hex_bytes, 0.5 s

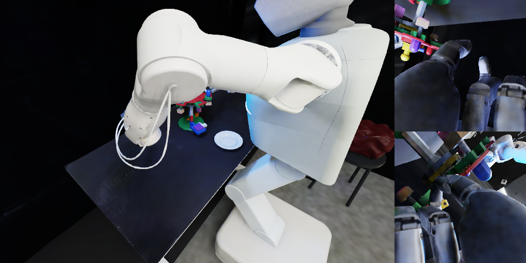R 53 453 936, -54 51 -67, 78 2 -62, 0, tips -39 -91 193, -39 -95 193, -26 -75 100, -5 -78 93, 13 -85 83. L -216 440 653, 9 77 64, -87 -25 42, 21, tips -42 80 195, -41 109 195, -25 77 99, -4 79 94, 15 84 84. Camera 622, 0 62 79, 100 0 0

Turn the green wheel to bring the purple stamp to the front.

81C72A7DA7907F87B5FFF800800800800800800800800800800800800800800800800800800800800800C08800800800800800800800800800800800800800800800
